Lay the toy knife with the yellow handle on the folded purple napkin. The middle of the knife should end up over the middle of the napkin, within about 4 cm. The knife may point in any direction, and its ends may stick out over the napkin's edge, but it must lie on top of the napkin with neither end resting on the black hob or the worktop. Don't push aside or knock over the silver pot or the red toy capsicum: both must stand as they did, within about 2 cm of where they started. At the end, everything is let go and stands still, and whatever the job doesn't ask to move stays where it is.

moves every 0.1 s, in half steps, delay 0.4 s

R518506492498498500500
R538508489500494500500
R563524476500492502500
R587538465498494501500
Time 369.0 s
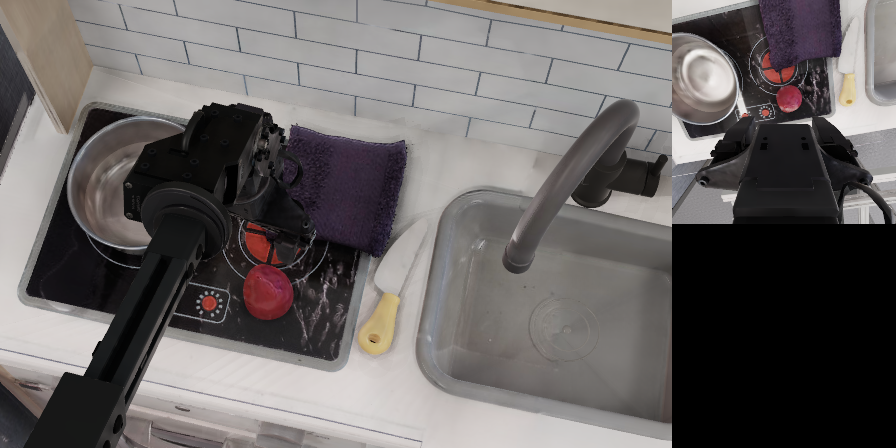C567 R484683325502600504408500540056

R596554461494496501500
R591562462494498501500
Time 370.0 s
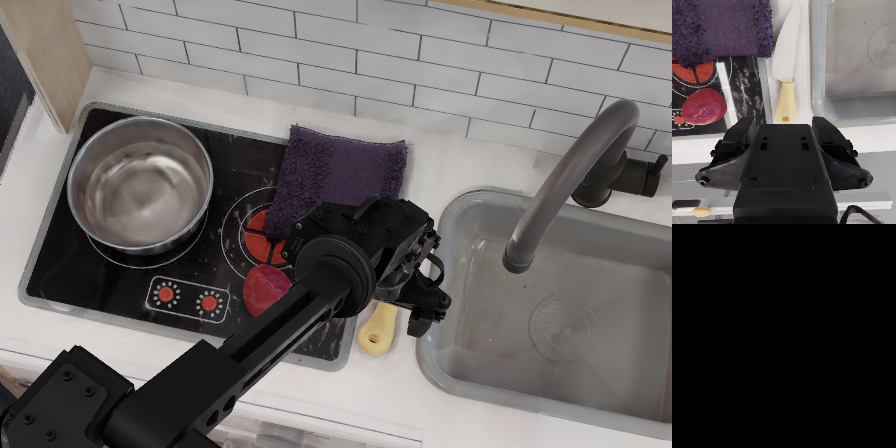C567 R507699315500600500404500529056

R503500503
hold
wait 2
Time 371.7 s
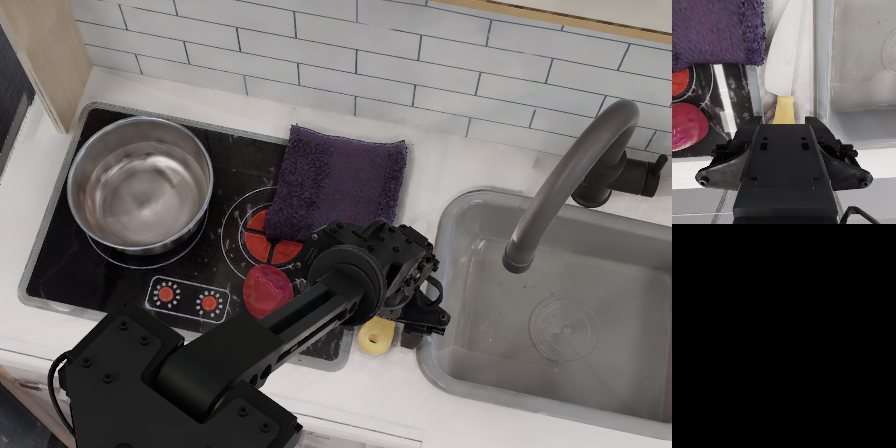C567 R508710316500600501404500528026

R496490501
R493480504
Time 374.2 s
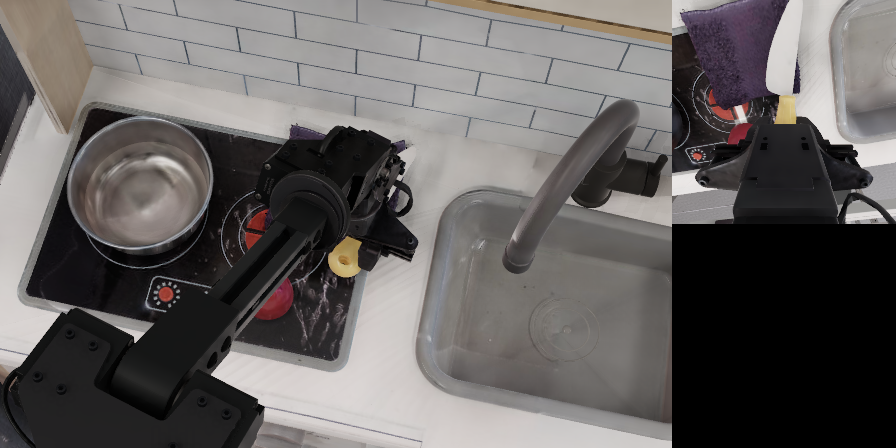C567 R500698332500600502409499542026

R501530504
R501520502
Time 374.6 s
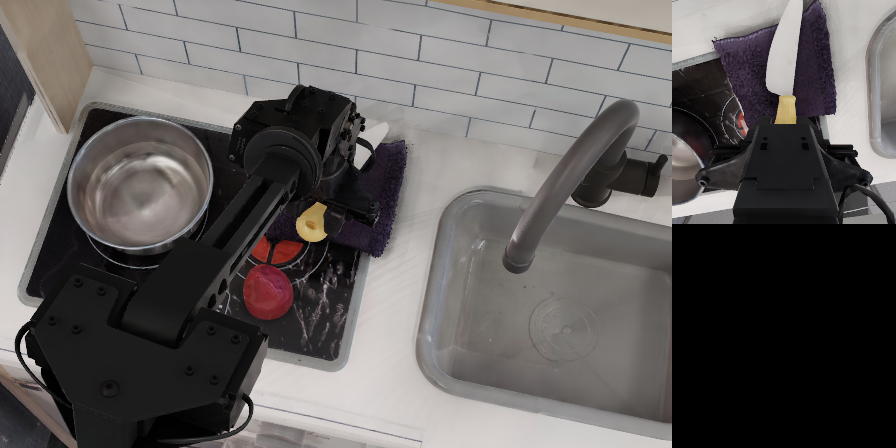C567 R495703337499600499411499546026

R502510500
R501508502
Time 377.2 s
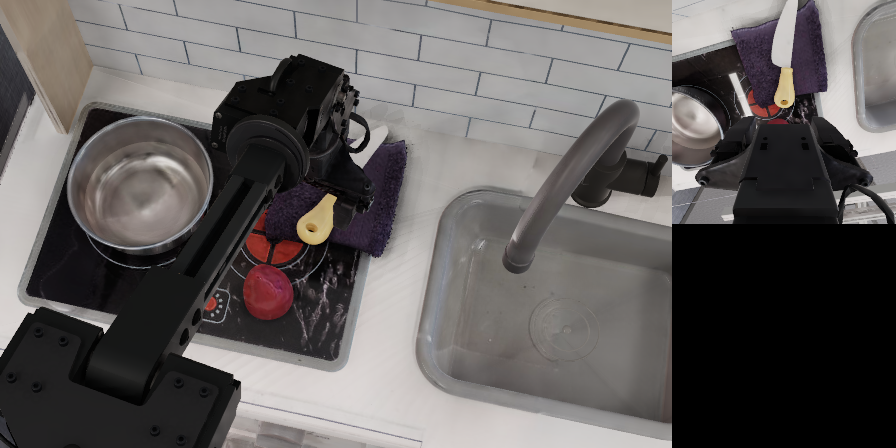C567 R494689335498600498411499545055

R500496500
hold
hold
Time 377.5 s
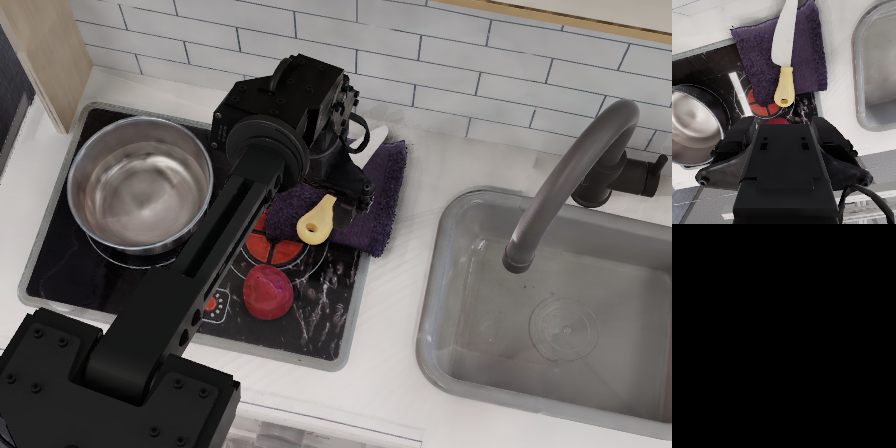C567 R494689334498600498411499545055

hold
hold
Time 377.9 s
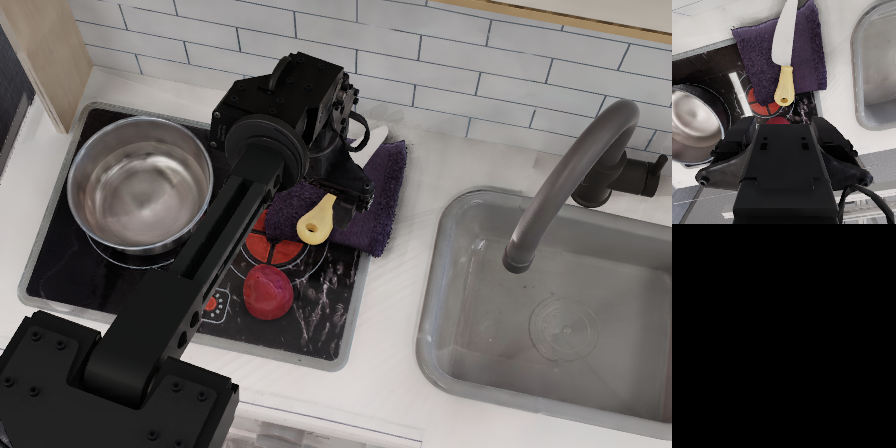C567 R494689334498600498411499545055

hold
hold
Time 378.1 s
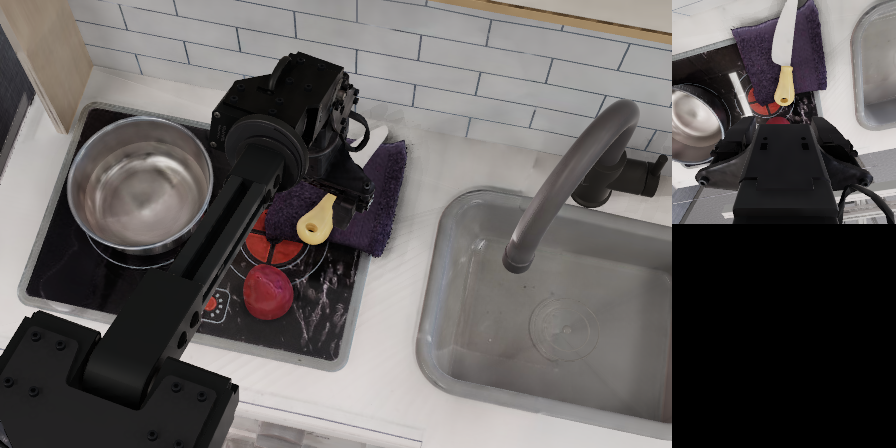C567 R494689334498600498411499545055

hold
hold
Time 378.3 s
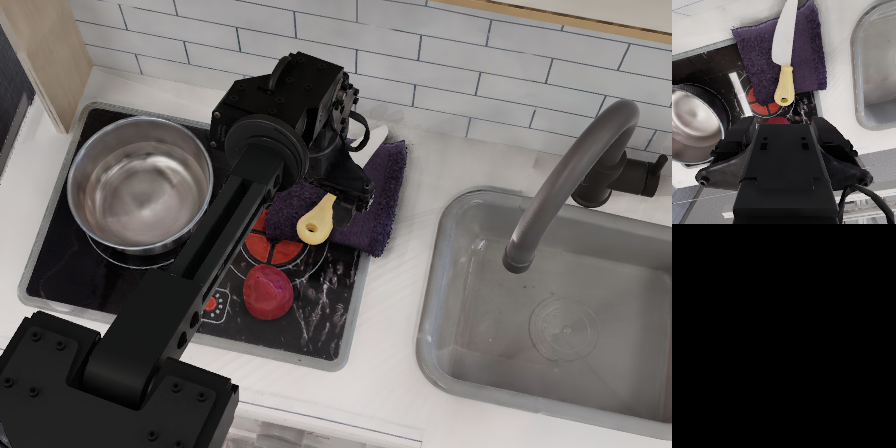C567 R494688335498600499411499545055

hold
hold
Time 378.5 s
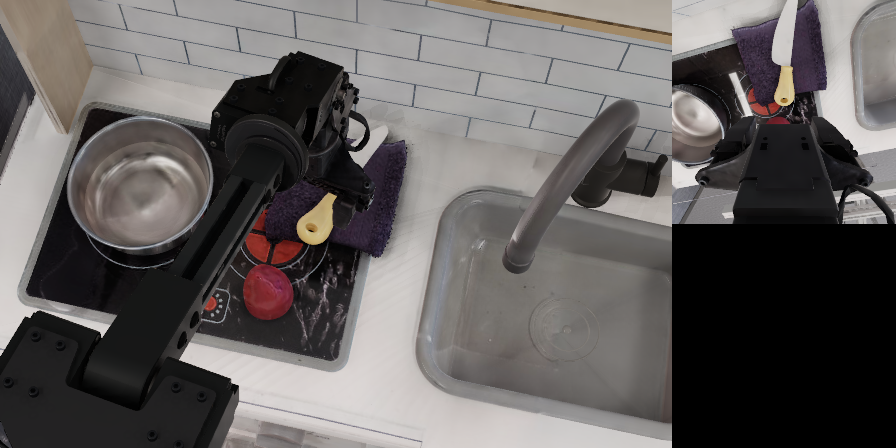C567 R494688335498600499411499545055

hold
hold
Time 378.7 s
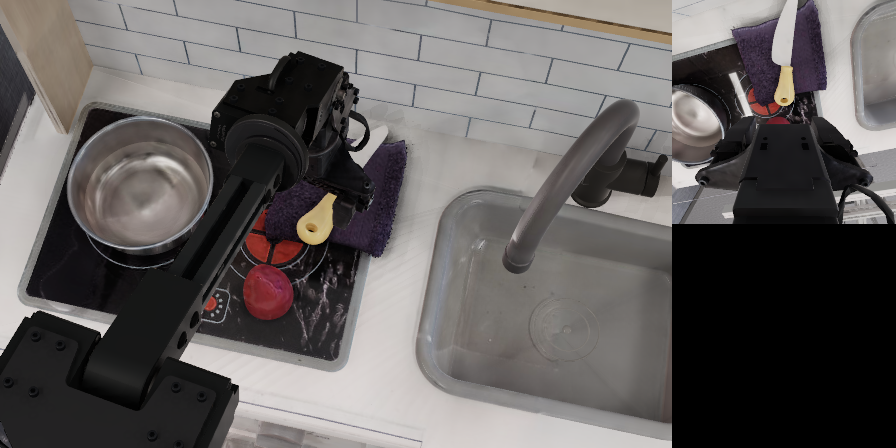C567 R494688335498600499411499545055

done
